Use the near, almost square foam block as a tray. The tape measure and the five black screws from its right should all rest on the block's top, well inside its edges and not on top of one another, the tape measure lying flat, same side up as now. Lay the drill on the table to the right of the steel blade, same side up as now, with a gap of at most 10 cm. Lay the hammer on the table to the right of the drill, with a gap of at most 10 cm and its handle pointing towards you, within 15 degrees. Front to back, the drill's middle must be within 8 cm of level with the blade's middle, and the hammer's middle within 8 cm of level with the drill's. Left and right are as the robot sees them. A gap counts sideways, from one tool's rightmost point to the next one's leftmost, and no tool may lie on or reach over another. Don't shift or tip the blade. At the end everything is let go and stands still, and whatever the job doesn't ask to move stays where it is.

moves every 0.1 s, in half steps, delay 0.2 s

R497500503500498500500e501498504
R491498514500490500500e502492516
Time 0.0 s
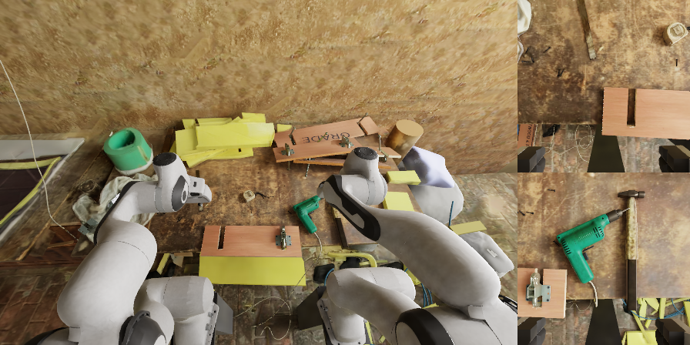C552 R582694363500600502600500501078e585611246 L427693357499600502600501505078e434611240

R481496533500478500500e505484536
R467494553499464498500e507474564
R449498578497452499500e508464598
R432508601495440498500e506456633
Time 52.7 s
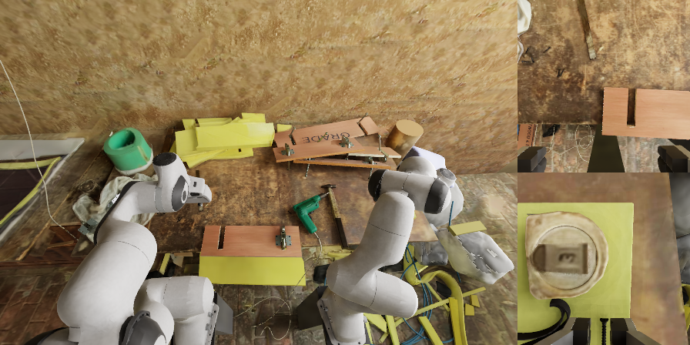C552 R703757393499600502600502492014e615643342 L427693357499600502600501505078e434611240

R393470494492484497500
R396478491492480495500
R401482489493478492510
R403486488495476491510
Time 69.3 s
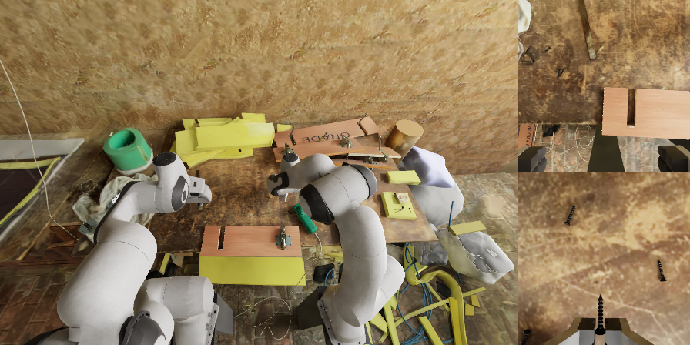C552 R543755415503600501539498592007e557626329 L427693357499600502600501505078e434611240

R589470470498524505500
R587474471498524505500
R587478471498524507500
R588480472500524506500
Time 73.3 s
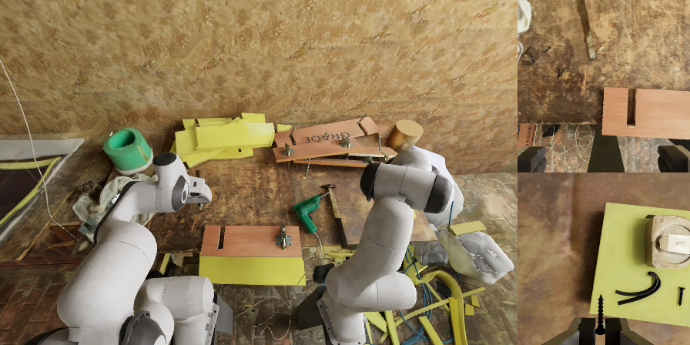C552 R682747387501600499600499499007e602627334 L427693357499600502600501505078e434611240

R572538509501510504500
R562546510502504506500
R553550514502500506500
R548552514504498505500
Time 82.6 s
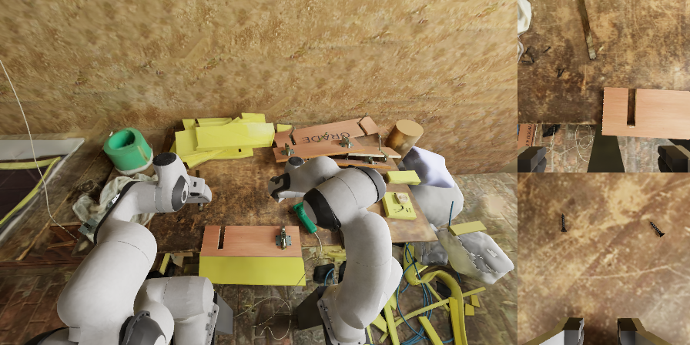C552 R535754407497600501572502569024e554623324 L427693357499600502600501504078e434611240

R442530533497492493500
R446528532497492493500
R448526531497492493500
R460522528497494493500
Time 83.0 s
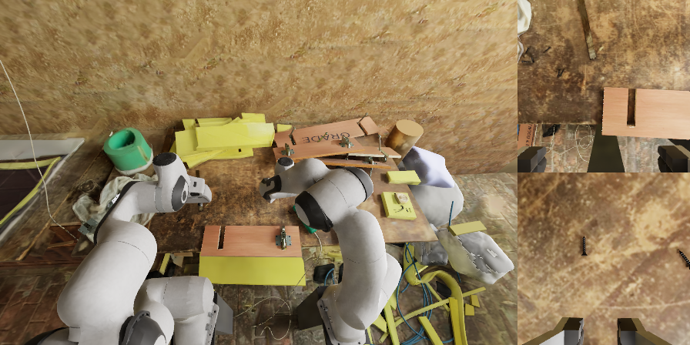C552 R524757409497600500569502573024e549627326 L427693357499600502600501504078e434611240

R463522527497496493500
R469520525499498492500
R469520525499500492500
R470518522499500492500
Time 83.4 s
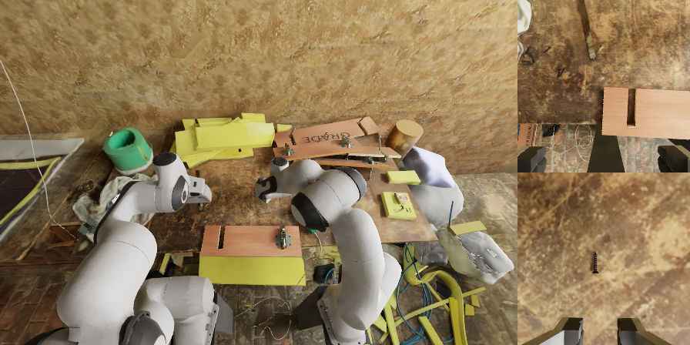C552 R520758410497600500567502574024e547629327 L427693357499600502600501504078e434611240

R472518522497500493500
R474518521497500493500
R474518523497500493500
R474518523499500492500
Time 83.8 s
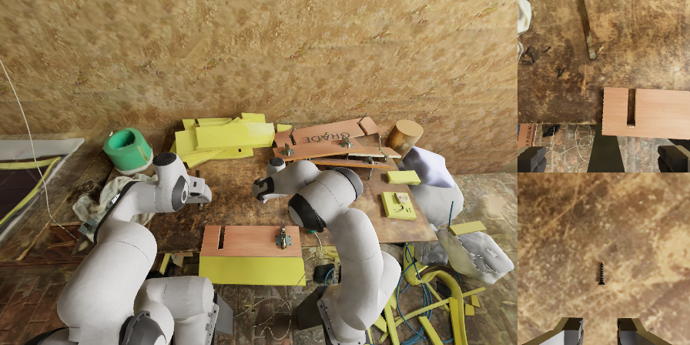C552 R517759410497600500566502575024e546630328 L427693357499600502600501504078e434611240

R480516521499500492500
R486514520499500492500
R490514519497500493500
R495512519497502493500
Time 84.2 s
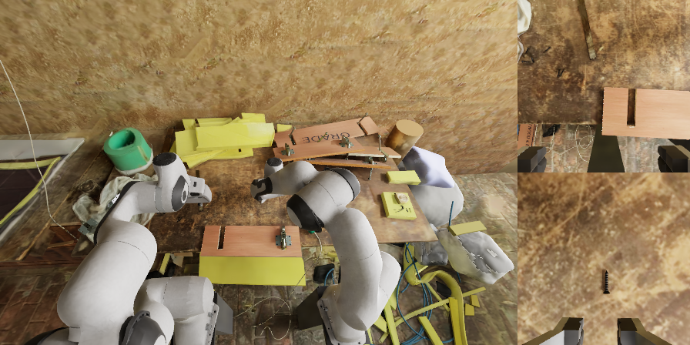C552 R514759411497600500566502575024e545631328 L427693357499600502600501504078e434611240

R495512519497502493500
R495512519499502492500
R495510519
R498508516
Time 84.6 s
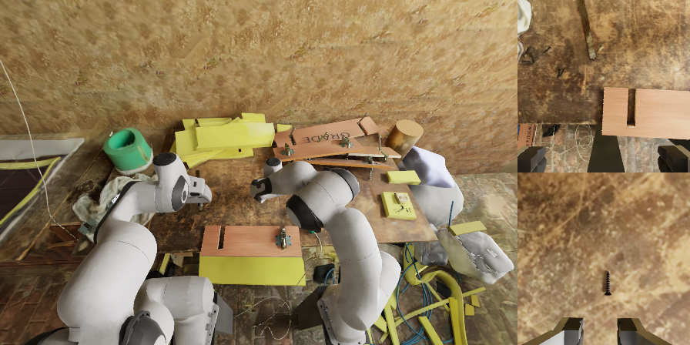C552 R514760411499600499566501575024e544632328 L427693357499600502600501504078e434611240

R500504511
R502500506
R503496501
R504494499
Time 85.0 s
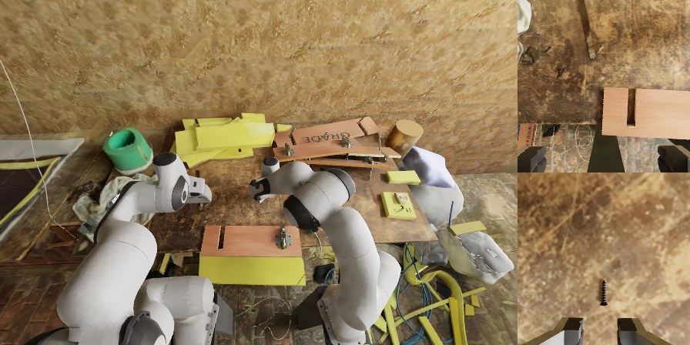C552 R513762413501600500567500575024e543634330 L427693357499600502600501504078e434611240

R503494497
R501494497
R500494496
R500496496
R500496496
R500496496
R500496496
R499510498499498503500
R496522500
R496526500
R496534501
R497540503501496502500
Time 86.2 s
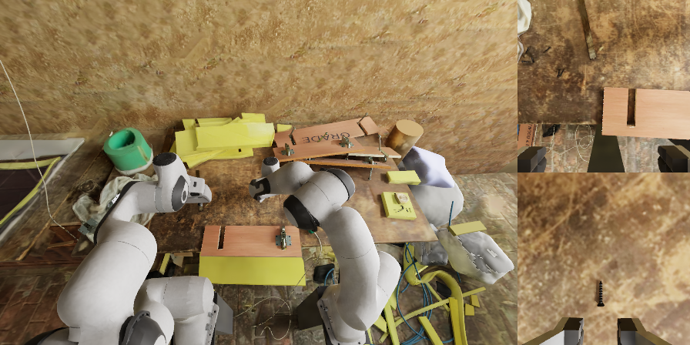C552 R513762413501600499567500574024e543635330 L427693357499600502600501504078e434611240

R496540506
R495540508
R492538512
R492534514
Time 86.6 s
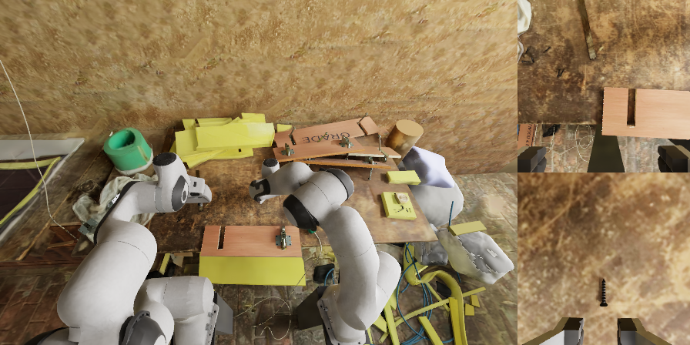C552 R514765412501600498567500575024e543636331 L427693357499600502600501504078e434611240

R492532514
R492532514
R491530514
R491530514
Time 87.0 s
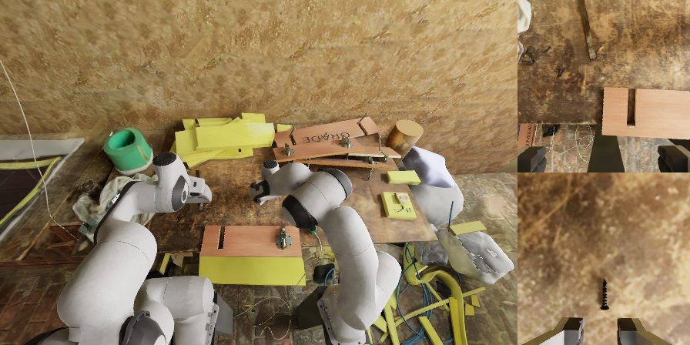C552 R514767412502600498567500575024e542637332 L427693357499600502600501504078e434611240

R491526514
R491524514
R492522514
R492522514
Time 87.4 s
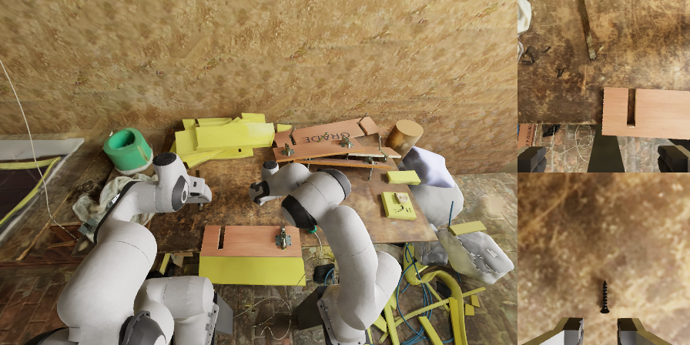C552 R514768412502600498566500575024e542638332 L427693357499600502600501504078e434611240

R492520514
R494520511
R495514508
R495508504
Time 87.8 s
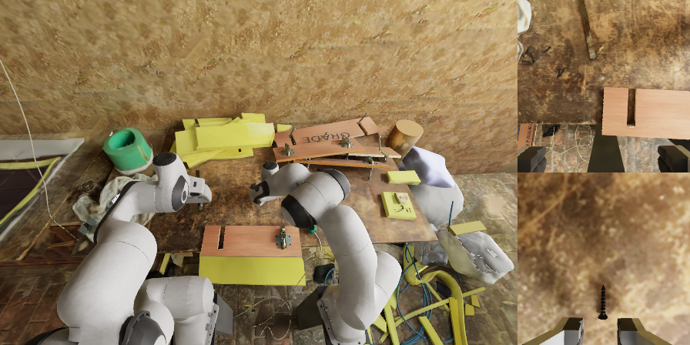C552 R513770413501600499565500576024e542639333 L427693357499600502600501504078e434611240

R496500501
R497496499
R499494498
R501496497
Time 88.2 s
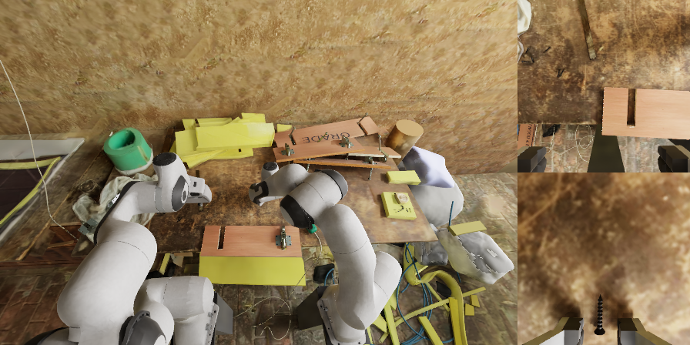C552 R513771414500600500565500576024e541641334 L427693357499600502600501504078e434611240

R501496497
R501496497
R501496497
R501496497
R501496497
R501496497
R501498497
R501502497
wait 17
R500500500500500500495
R500500500500500500495
R500500500500500500495
R500500500500500500495
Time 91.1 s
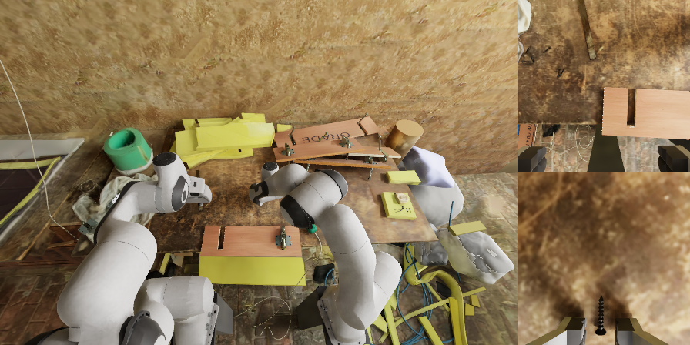C552 R513771414500600500565500576016e541641334 L427693357499600502600501504078e434611240

R500500500500500500495
R500500500500500500495
R500500500500500500495
R500500500500500500495
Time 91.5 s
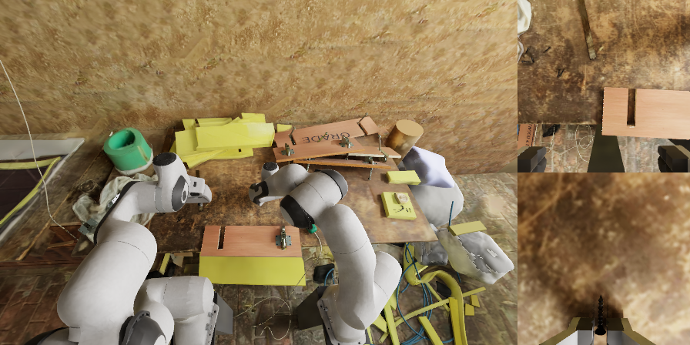C552 R513771414500600500565500576006e541641334 L427693357499600502600501504078e434611240

R500500500500500500495
R500500500500500500495
R500480500500500500508
R500460500
R500460500
R501464497
R504474494
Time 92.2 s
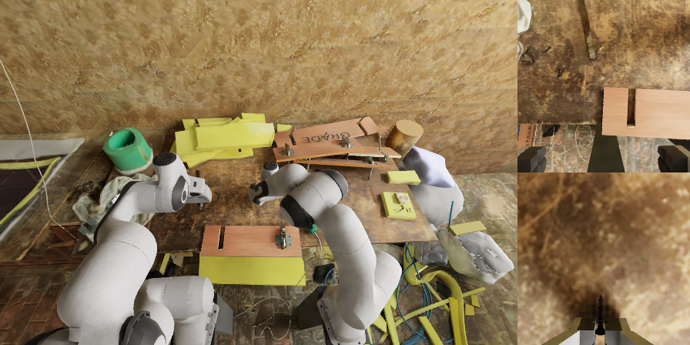C552 R512770414499600500565500576006e541640334 L427693357499600502600501504078e434611240

R507482491
R507486491
R508488493
R506486493
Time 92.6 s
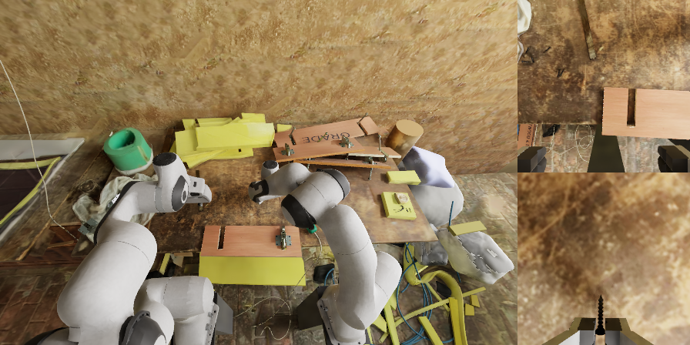C552 R512768415499600500565501576006e542639333 L427693357499600502600501504078e434611240

R505488496
R503492497
hold
hold
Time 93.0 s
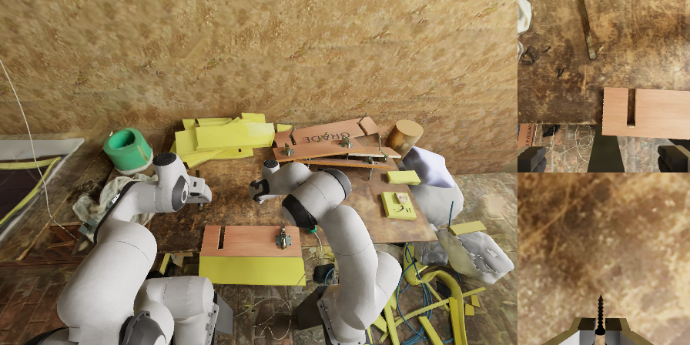C552 R513766414499600499566501575007e542638332 L427693357499600502600501504078e434611240

hold
R501504502
R501502504
R500502504
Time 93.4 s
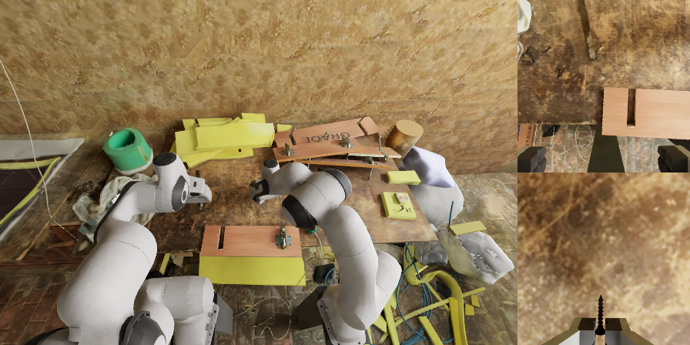C552 R513766413500600499565501576007e542637332 L427693357499600502600501504078e434611240

R499502503
R499502503
R499502503
R499502503
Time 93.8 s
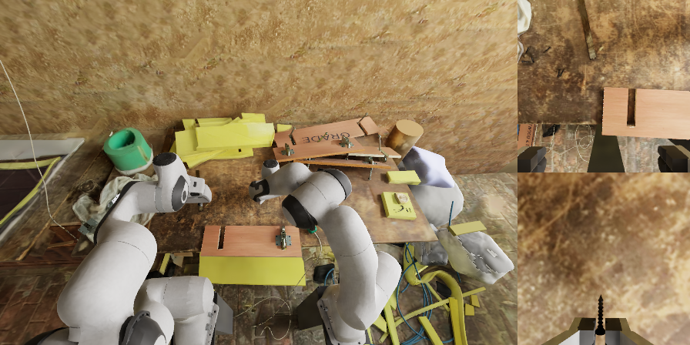C552 R513766413500600499565500576007e542637332 L427693357499600502600501504078e434611240

R525494503500508500500
R551486504500516500500
R578478502500526500500
R592470499501534502500
R566472494500528504500
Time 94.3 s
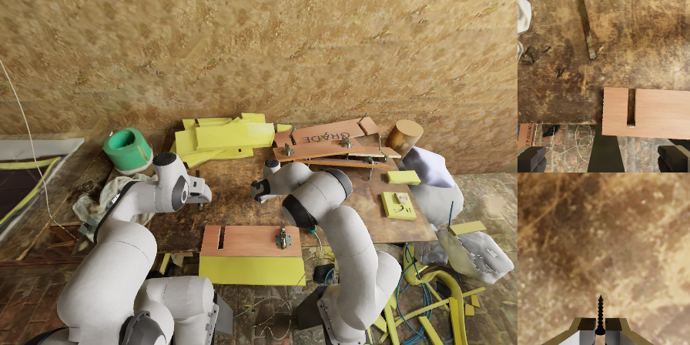C552 R518766415502600500570499572007e543636332 L427693357499600502600501504078e434611240

R565470490500530506500
R564470488500536506500
R575470488500542506500
R584470489501544508500
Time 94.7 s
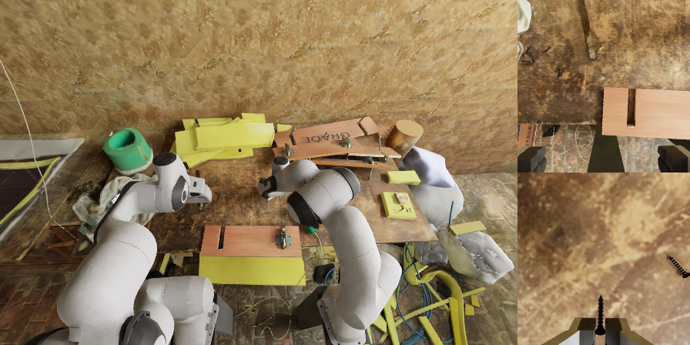C552 R530762415503600500580498560007e547633331 L427693357499600502600501504078e434611240

R586470490501546508500
R588470490501546508500
R587472492501546508500
R585474493501546508500
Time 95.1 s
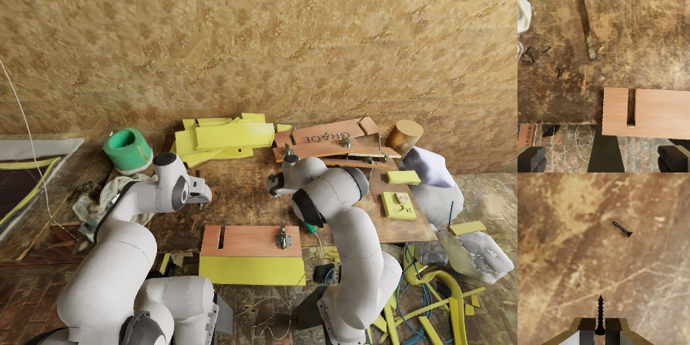C552 R544759415504600499591497541007e551629330 L427693357499600502600501504078e434611240

R583476494501546508500
R584478495501546508500
R584480495501546508500
R583482498501546508500
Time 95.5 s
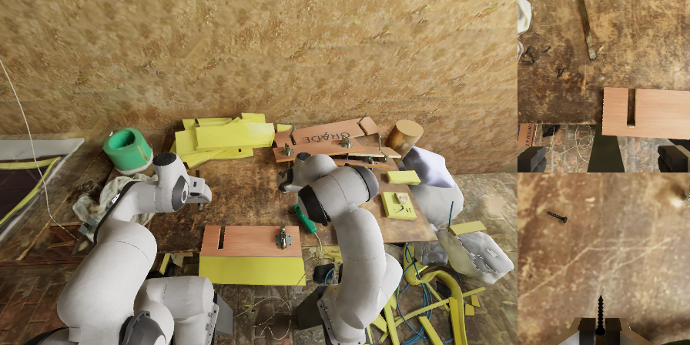C552 R558756415504600499598496520007e555626329 L427693357499600502600501504078e434611240

R584486500501546508500
R582488501501546508500
R582490502501546508500
R583494504502546510500
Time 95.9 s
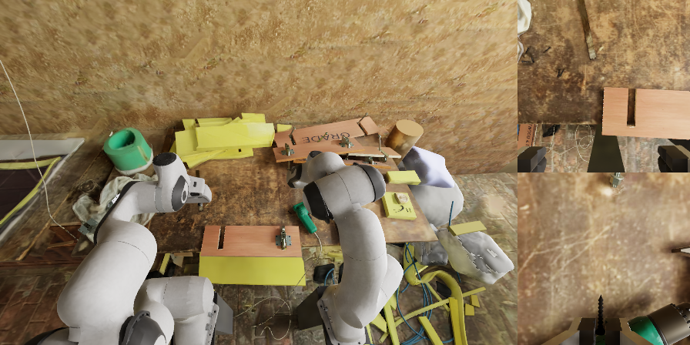C552 R573754416504600499600496497007e558625330 L427693357499600502600501504078e434611240

R583496504502546510500
R584500506501546508500
R586502505500546506500
R584504506500546506500
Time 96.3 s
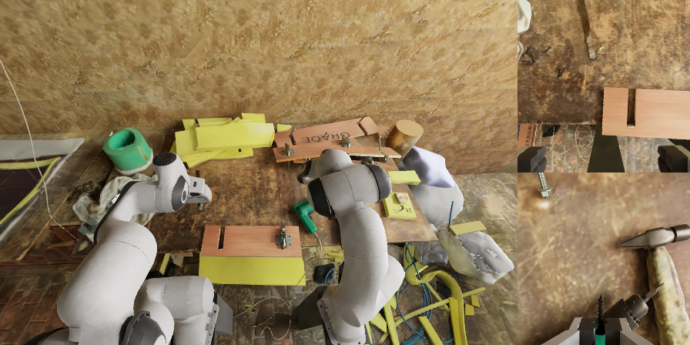C552 R589752416502600499596497471007e562625331 L427693357499600502600501504078e434611240

R585506508502546506500
R587510509502544506500
R590512510501544504500
R590514510501544504500
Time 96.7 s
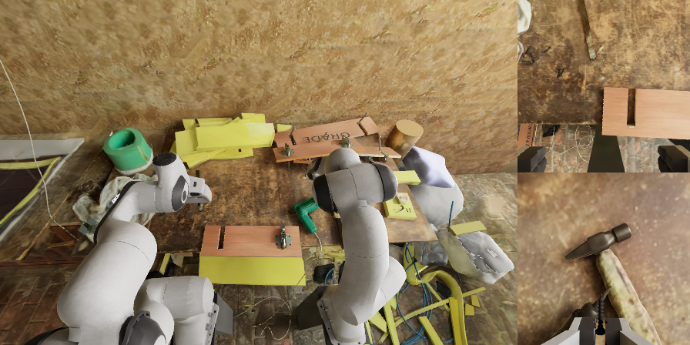C552 R600751415501600500588499453007e566625333 L427693357499600502600501504078e434611240

R590516512501546504500
R591518514501546502500
R593518513501544502500
R593518513501544502500
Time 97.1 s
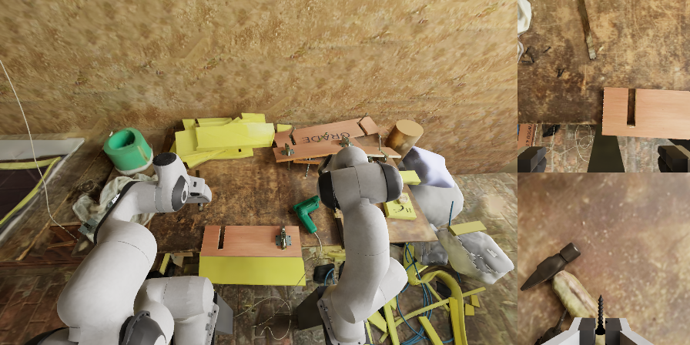C552 R614751413501600500575499434007e570626335 L427693357499600502600501504078e434611240

R595518513501544502500
R595518513501544502500
R594518511501544504500
R594520511501544504500
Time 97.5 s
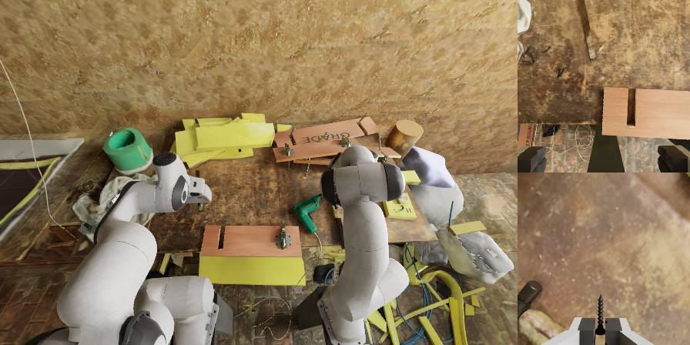C552 R628750412501600499558499419007e573628338 L427693357499600502600501504078e434611240

R596520510501544502500
R596520510501544502500
R596520510503544501500
R597520512503544501500
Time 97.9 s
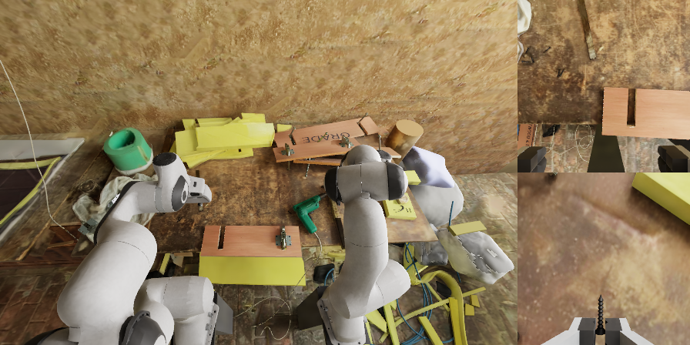C552 R643750410500600499538499408007e577631341 L427693357499600502600501504078e434611240

R599522511503544501500
R599522511503544501500
R599524511503544501500
R599528511501544504500
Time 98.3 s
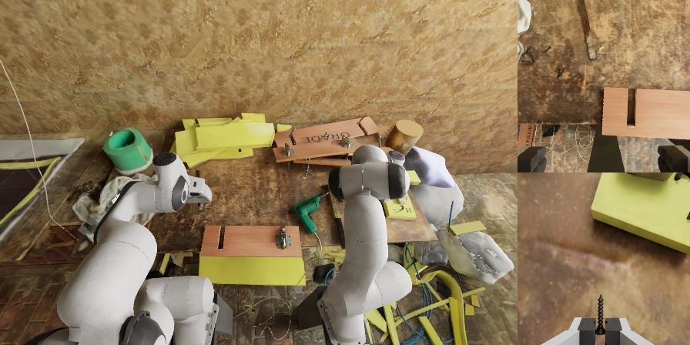C552 R657750409501600499516499401007e582634344 L427693357499600502600501504078e434611240

R599532511501536504500
R599536511503528501500
R572534513503518501500
R563538514503510501500
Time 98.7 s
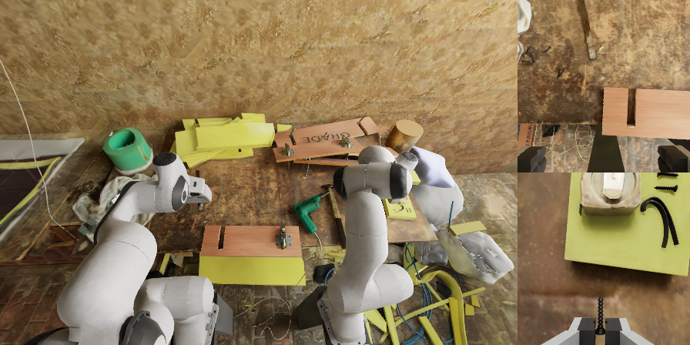C552 R672751407501600499495499400007e588639348 L427693357499600502600501504078e434611240

R555542515
R552542518
R541540518
R532544517504498505500
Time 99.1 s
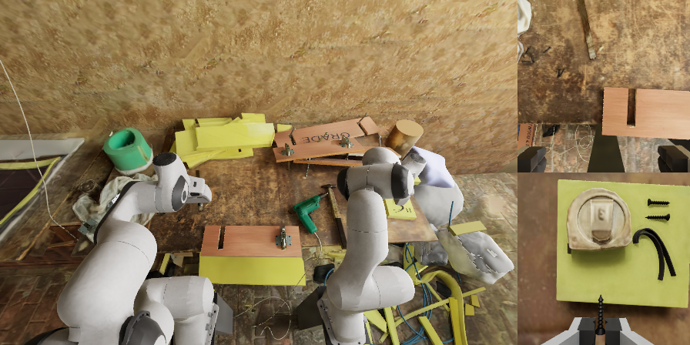C552 R680754406502600498491498400007e592643350 L427693357499600502600501504078e434611240

R524546518504498505500
R520548518507498506500
R518546519507496506500
R515544518506496504500
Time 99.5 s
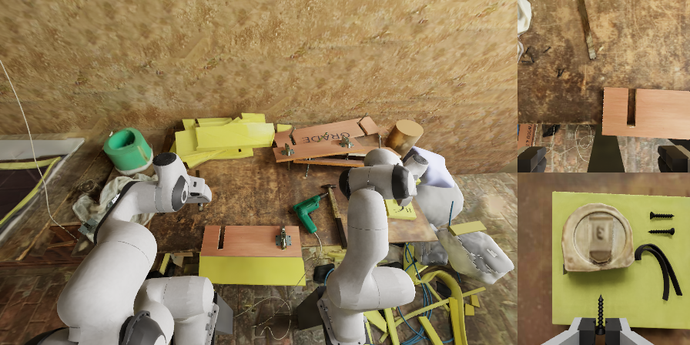C552 R682756406502600498491498400007e595646351 L427693357499600502600501504078e434611240

R513544516506496504500
R511540517506496504500
R508536514506496504500
R504530511508498503500
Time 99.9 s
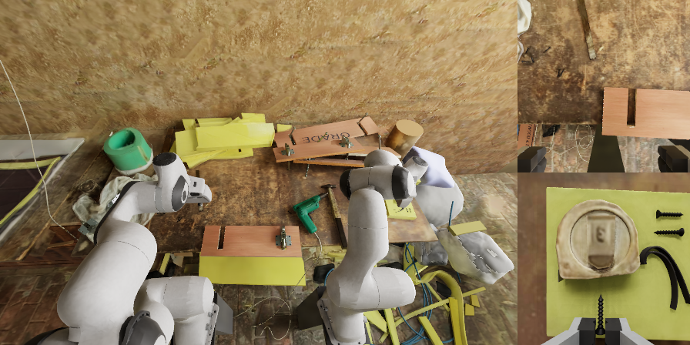C552 R683759406501600497491497400007e596648352 L427693357499600502600501504078e434611240

R504526511508498503500
R507524512508496503500
R507524512507496502500
R507524512507496502500
